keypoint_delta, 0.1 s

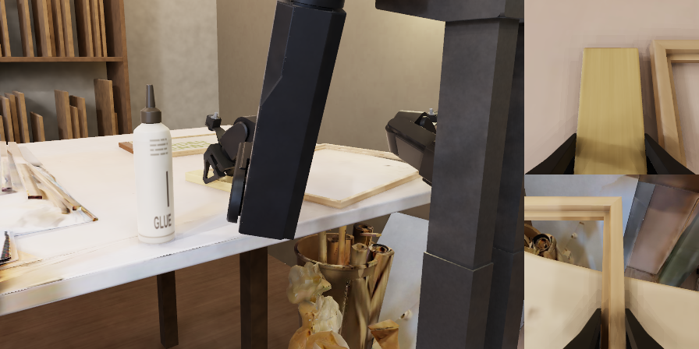R 424 267 1180, 47 72 51, 73 0 -68, 17. L -109 260 1059, -52 71 48, 68 1 73, 46. Camera 280, 0 23 97, 100 0 0

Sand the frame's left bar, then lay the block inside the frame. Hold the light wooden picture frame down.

R500500500505500496495500504 L498497508495499497505501508
